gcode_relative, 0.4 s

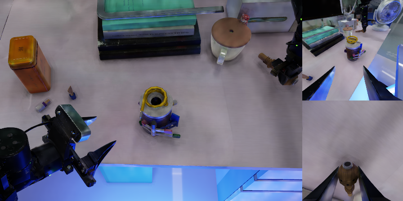R 420 -342 45, -13 -7 -99, -55 84 1, 44. L 236 109 126, 60 -73 -34, -77 -63 0, 60. Camera 6 3 682, 48 1 -88, 0 -100 -1

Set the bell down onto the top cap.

T1 G91 G1 X-18.0 Y59.3 Z41.4 A-6.4 B-12.7 C34.4 S36.7
T2 G91 G1 X0.0 Y0.0 Z0.0 A0.0 B0.0 C0.0 S60.9
